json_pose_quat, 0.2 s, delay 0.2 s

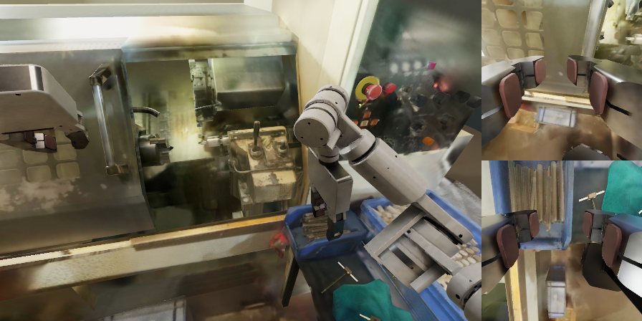R 531 -278 178, 5 -21 -98, -98 -18 -1, 78. L 506 408 505, 63 30 -72, 35 -93 -8, 44. Base. Camera 58 1 797, 80 0 -60, 0 -100 0
{"right": {"position": [0.531, -0.278, 0.178], "rotation": [0.066, 0.764, -0.636, 0.090], "gripper": 0.078}, "left": {"position": [0.506, 0.408, 0.505], "rotation": [0.103, -0.915, -0.151, -0.360], "gripper": 0.044}, "base": [0.000, 0.000, 0.000]}

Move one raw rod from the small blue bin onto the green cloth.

{"right": {"position": [0.546, -0.270, 0.168], "rotation": [0.072, 0.764, -0.635, 0.091]}, "left": {"gripper": 0.043}}
